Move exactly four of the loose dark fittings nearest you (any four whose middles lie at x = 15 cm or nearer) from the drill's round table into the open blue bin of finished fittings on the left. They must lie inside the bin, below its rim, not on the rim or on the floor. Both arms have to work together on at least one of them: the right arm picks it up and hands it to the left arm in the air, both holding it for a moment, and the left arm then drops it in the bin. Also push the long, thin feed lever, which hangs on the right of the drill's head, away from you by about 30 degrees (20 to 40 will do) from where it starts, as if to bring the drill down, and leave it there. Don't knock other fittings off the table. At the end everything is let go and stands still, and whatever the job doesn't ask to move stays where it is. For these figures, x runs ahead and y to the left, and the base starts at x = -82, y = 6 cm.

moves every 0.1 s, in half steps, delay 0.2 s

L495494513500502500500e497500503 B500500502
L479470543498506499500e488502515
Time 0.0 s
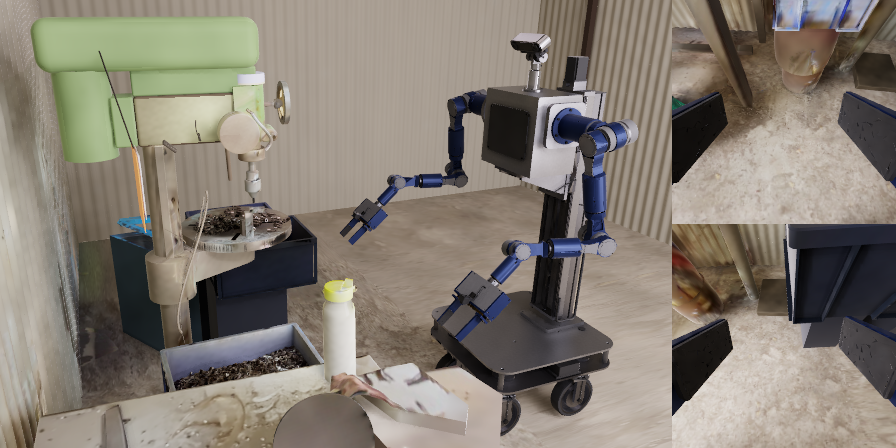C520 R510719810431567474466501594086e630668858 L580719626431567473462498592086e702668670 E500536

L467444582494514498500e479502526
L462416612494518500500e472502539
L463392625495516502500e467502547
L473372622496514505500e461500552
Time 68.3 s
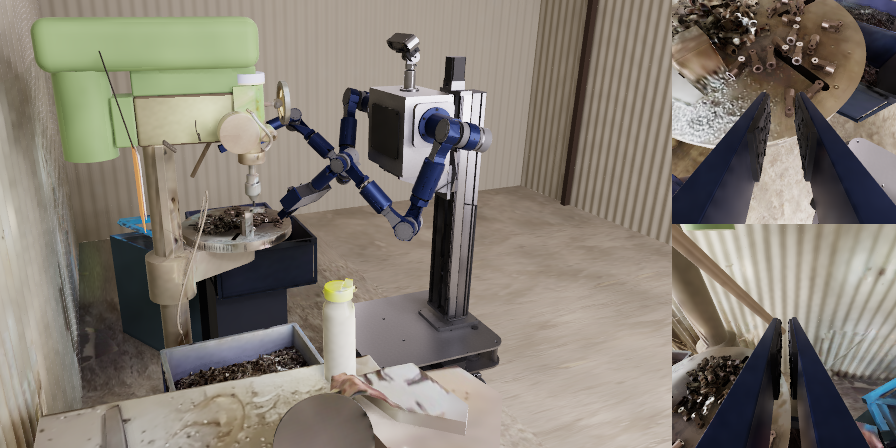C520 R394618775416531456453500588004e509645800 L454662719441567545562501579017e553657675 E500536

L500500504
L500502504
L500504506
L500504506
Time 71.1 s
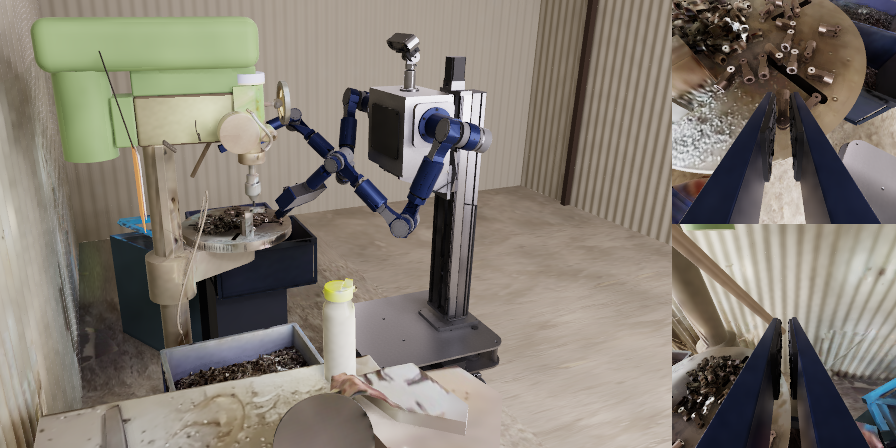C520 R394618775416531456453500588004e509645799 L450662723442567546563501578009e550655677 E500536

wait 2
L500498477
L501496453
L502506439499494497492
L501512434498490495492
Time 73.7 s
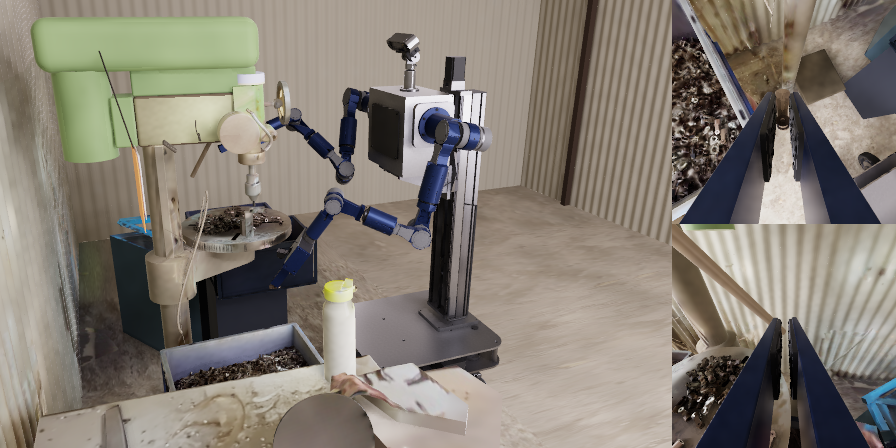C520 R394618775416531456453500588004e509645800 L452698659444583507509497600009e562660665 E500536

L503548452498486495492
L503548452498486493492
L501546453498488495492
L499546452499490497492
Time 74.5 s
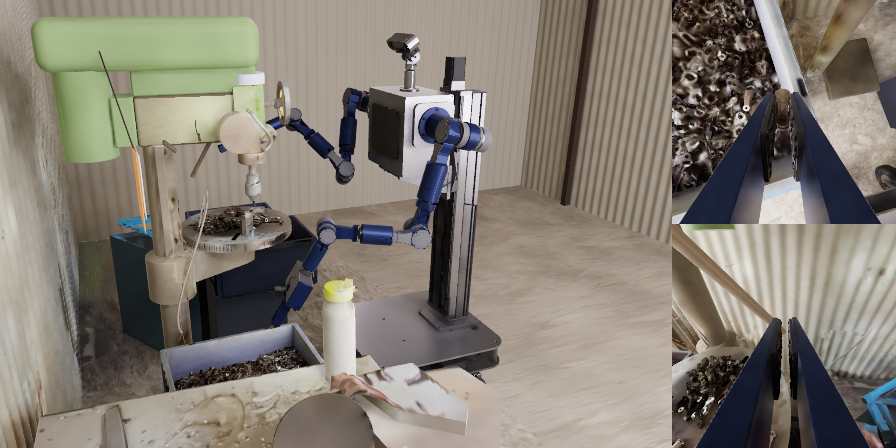C520 R394618775416531456453500588004e509645800 L453720638451587495490500599009e561658662 E500536

L502524473
L500518478
L499526474
L500524478
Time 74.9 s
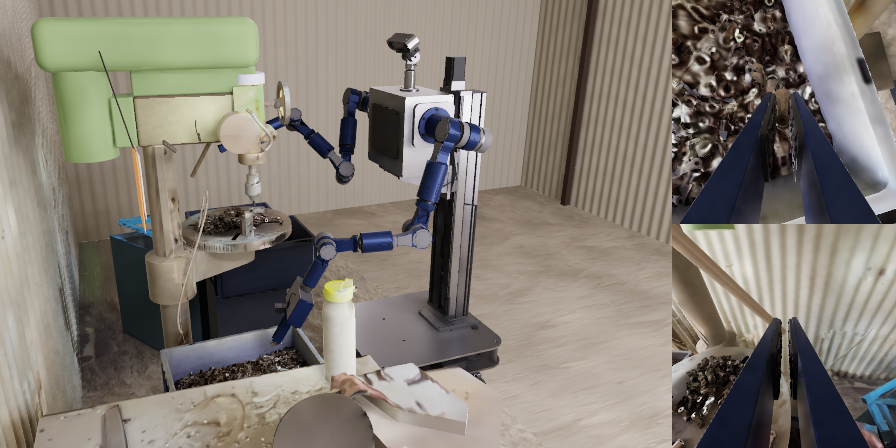C520 R394618775416531456453500588004e509645800 L454728630451587494489500599009e560656658 E500536

L501518481
L499514485
L499510487
L500510489
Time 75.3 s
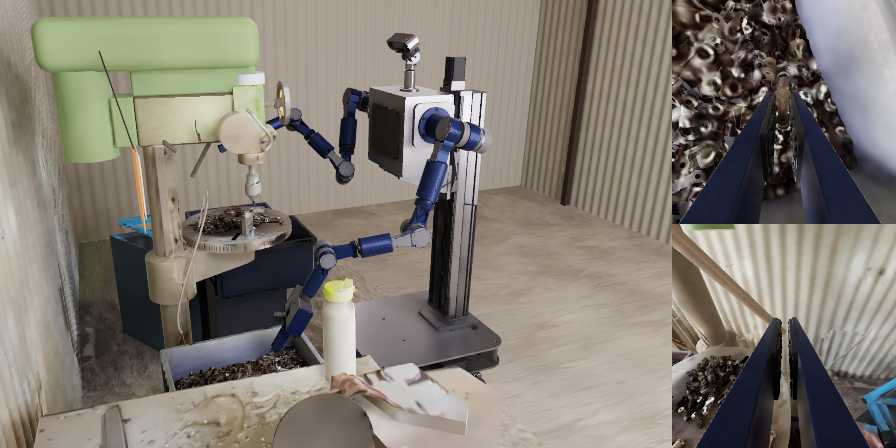C520 R394618775416531456453500588004e509645800 L454733626451587495489500599009e558655656 E500536

L499508491
L500506494
L500504496
L500504496
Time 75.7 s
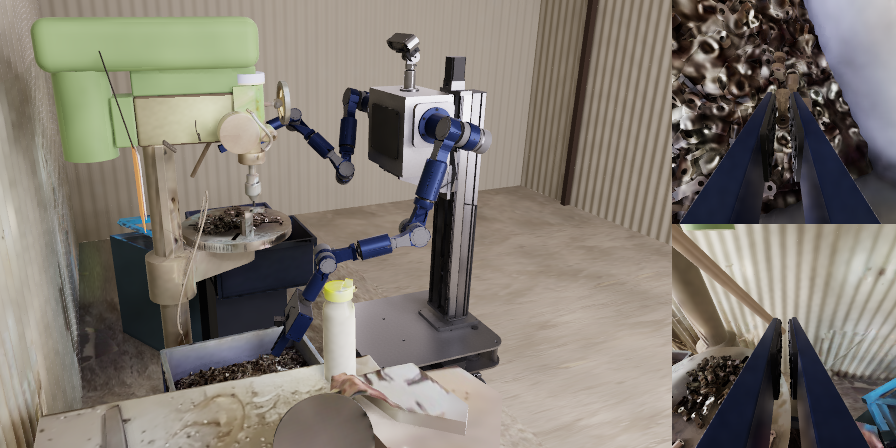C520 R394618775416531456453500588004e509645800 L454735623451587495489500599009e558654654 E500536

L500506494
L500506494
hold
hold
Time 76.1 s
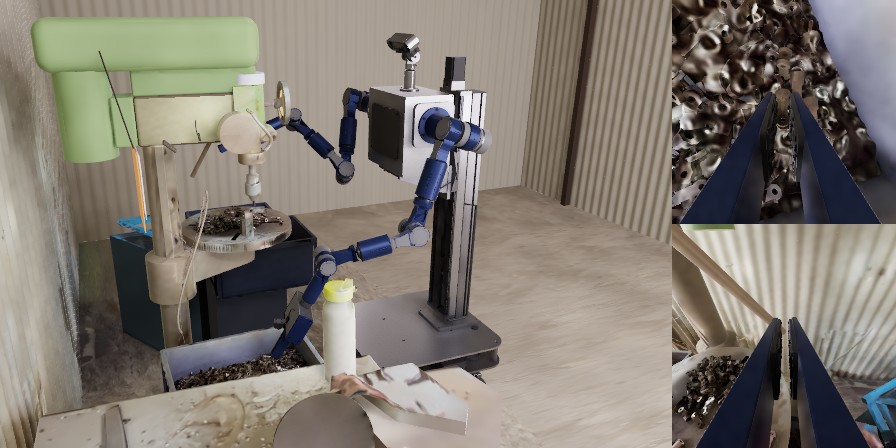C520 R394618775416531456453500588004e509645800 L454736622451587495489500599009e557654654 E500536

hold
hold
L500496500500500500516
L500494500500500500516
L502466501500500500505
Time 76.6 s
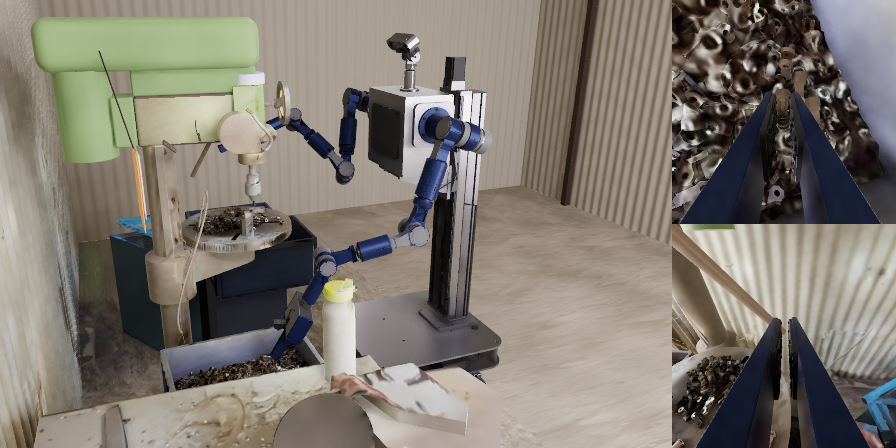C520 R394618775416531456453500588004e509645800 L454737622451587495489500599009e557653654 E500536

L506442502
L517418506
L526400510
L526422510
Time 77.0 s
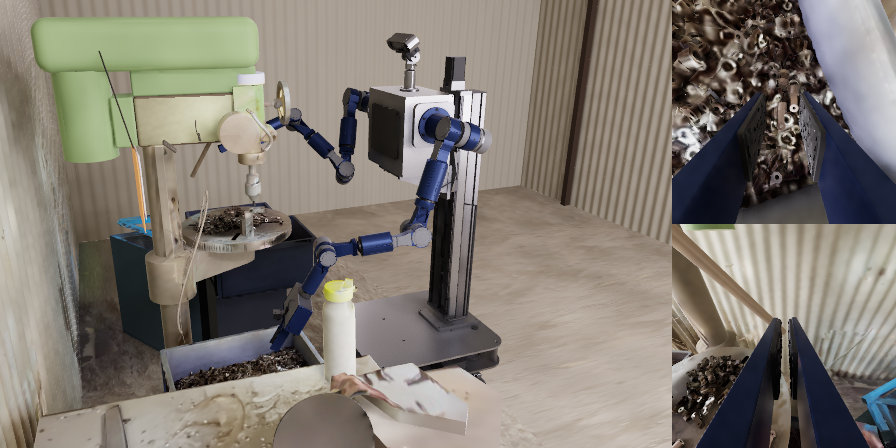C520 R394618775416531456453500588004e509645800 L454726623450587495490500599024e559654653 E500536

L522448509
L511476504
L502496501
hold
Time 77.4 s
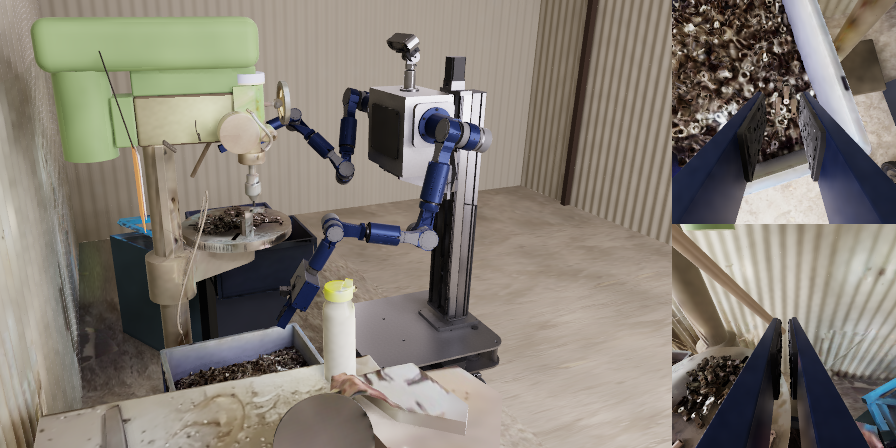C520 R394618775416531456453500588004e509645800 L459712625451587495490500599024e563656653 E500536

hold
hold
hold
hold
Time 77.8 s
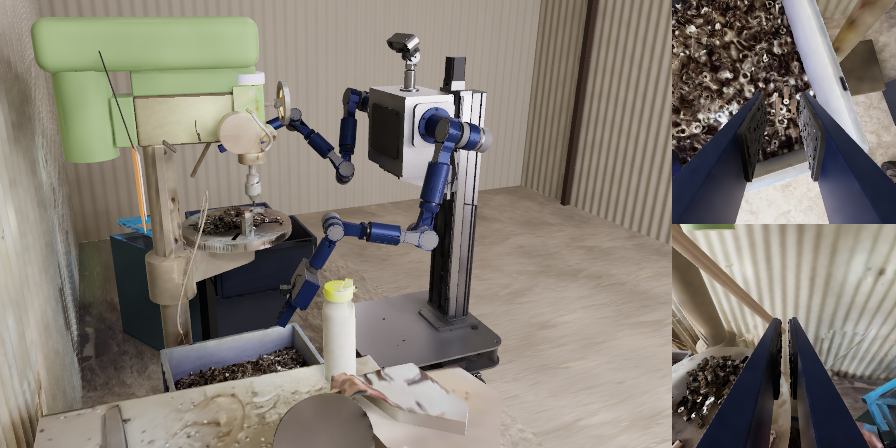C520 R394618775416531456453500588004e509645800 L459711625450587495490500599024e563656653 E500536

hold
hold
hold
hold
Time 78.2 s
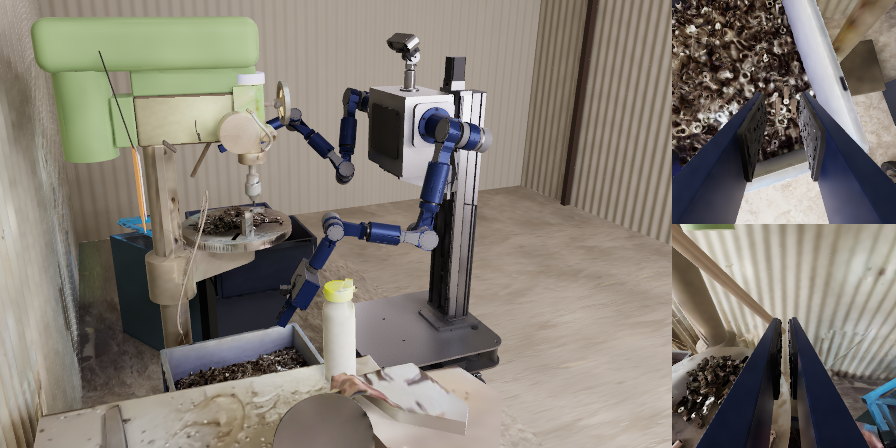C520 R394618775416531456453500588004e509645800 L459711625450587495490500599024e563656653 E500536

hold
hold
hold
hold
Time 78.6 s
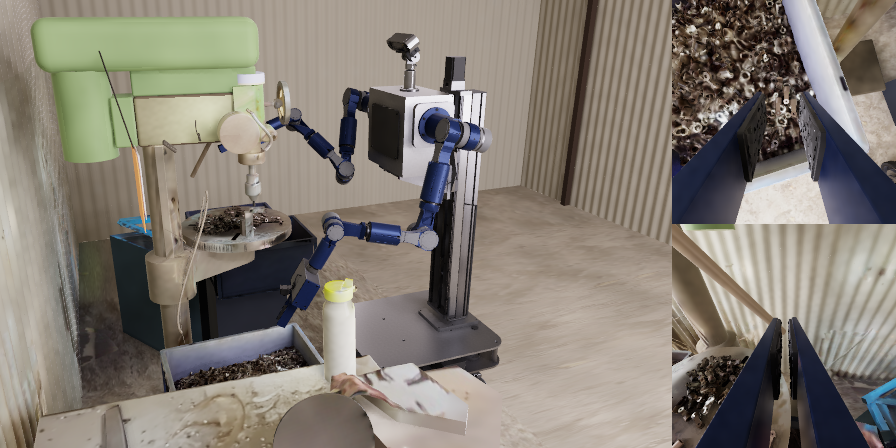C520 R394618775416531456453500588004e509645800 L459711625451587495490500599024e563656653 E500536

done
